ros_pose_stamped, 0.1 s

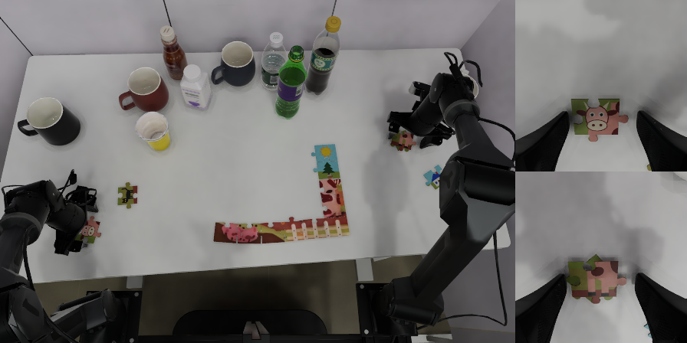R 393 -402 15, 0 0 -100, -34 -94 0, 73. L 182 367 13, 0 0 -100, 98 -18 0, 74. Camera -3 -2 848, 35 -3 -94, -2 -100 2
right_pose: {position: {x: 0.3926, y: -0.4018, z: 0.0154}, orientation: {x: 0.985, y: -0.175, z: 0.000, w: 0.001}}
right_gripper: {position: 0.0731}
left_pose: {position: {x: 0.1823, y: 0.3672, z: 0.0131}, orientation: {x: -0.767, y: -0.642, z: -0.002, w: 0.001}}
left_gripper: {position: 0.0735}

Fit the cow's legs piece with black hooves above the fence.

right_pose: {position: {x: 0.3927, y: -0.4015, z: 0.0152}, orientation: {x: 0.985, y: -0.175, z: 0.000, w: 0.001}}
right_gripper: {position: 0.0735}
left_pose: {position: {x: 0.1814, y: 0.3676, z: 0.0126}, orientation: {x: -0.769, y: -0.639, z: 0.000, w: 0.003}}
left_gripper: {position: 0.0743}
